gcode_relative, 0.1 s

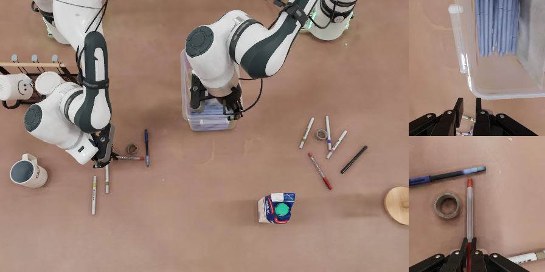R 548 -299 14, 2 32 -95, 100 -6 0, 8. L 456 133 188, 2 32 -95, -100 3 -1, 21. Camera 860 38 1059, -35 -1 -94, 1 100 -2

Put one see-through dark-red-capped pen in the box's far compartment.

T1 G91 G1 X0.1 Y0.4 Z0.6 A0.0 B0.0 C0.0 S0.0
T2 G91 G1 X13.7 Y25.6 Z-0.5 A-1.6 B0.4 C-6.0 S26.1
